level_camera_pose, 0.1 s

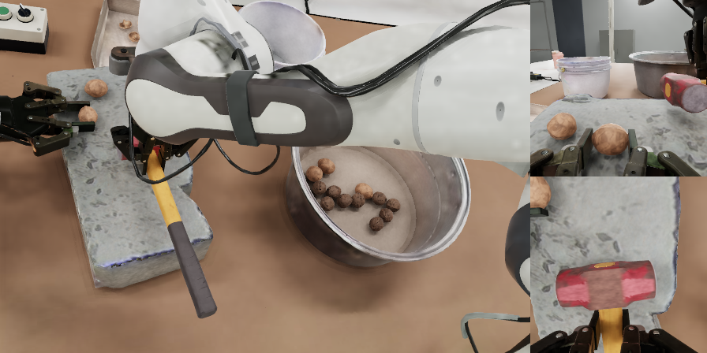R -8 701 434, -2 99 -11, 94 5 33, 25. L -133 734 534, 93 16 34, 35 0 -94, 40. Camera 847, 22 83 52, 97 -25 0
R498675358498599489594505533025 L467683384593516534535500406040

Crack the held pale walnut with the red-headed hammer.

R499678363502600496594500534000 L467685384592518535536500407000
